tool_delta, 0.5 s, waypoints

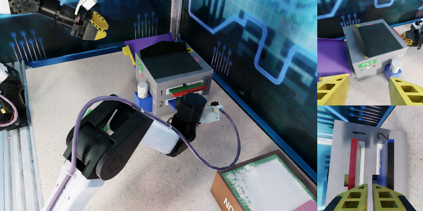R 121 563 650, 18 20 96, 15 96 -23, 2. L -161 397 784, 91 42 3, 4 0 -100, 45. Camera 658, 2 67 74, 100 -3 0

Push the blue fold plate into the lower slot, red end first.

R498523513496502504499 L500500500500500500501
